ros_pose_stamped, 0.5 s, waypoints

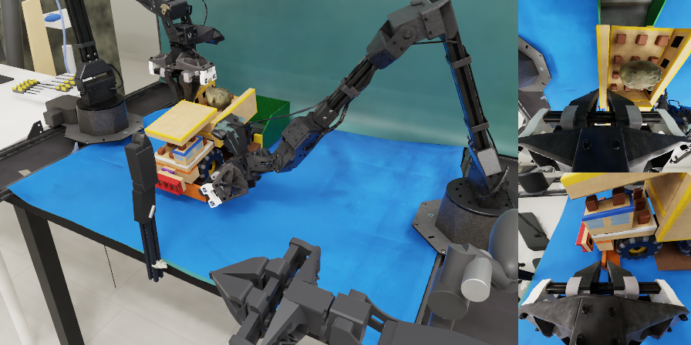R -139 38 37, -5 85 -52, 100 3 -4, 8. L -19 167 165, 6 0 -100, 0 -100 0, 15. Camera -777 -448 546, 75 42 -51, 49 -87 0
right_pose: {position: {x: -0.1392, y: 0.0378, z: 0.0373}, orientation: {x: -0.613, y: -0.619, z: -0.329, w: 0.364}}
right_gripper: {position: 0.0076}
left_pose: {position: {x: -0.0187, y: 0.1672, z: 0.1648}, orientation: {x: 1.000, y: -0.001, z: 0.028, w: 0.000}}
left_gripper: {position: 0.0146}

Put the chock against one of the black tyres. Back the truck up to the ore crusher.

right_pose: {position: {x: -0.1295, y: 0.0466, z: 0.0393}, orientation: {x: -0.608, y: -0.621, z: -0.333, w: 0.365}}
right_gripper: {position: 0.0000}
left_pose: {position: {x: -0.0190, y: 0.1676, z: 0.1645}, orientation: {x: 1.000, y: 0.002, z: 0.025, w: 0.002}}
left_gripper: {position: 0.0000}
